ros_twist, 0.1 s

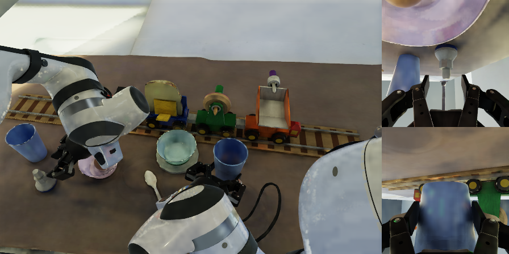R 364 -40 98, 78 -41 -47, 46 89 -1, 67. L 349 424 87, -18 77 -61, -97 -23 0, 56. Camera 9 2 705, 63 8 -77, 9 -100 -3

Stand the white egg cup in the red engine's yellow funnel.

right_twist: {linear: {x: 0.085, y: -0.009, z: 0.091}, angular: {x: 0.39, y: 0.48, z: -0.26}}
right_gripper: {position: 0.027}
left_twist: {linear: {x: 0.000, y: 0.000, z: 0.000}, angular: {x: 0.00, y: 0.00, z: 0.00}}
left_gripper: {position: 0.056}
